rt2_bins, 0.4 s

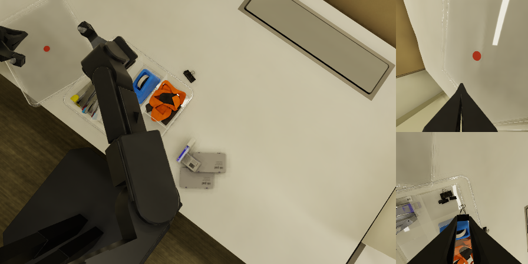R 544 104 105, 35 23 -91, 92 -27 29, 22. L 431 412 53, 70 1 -71, -71 0 -70, 0. Camera 432 -232 832, 10 7 -99, 60 -80 0

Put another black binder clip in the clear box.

0 128 152 106 133 126 117 225 128 128 128 128 128 128 255
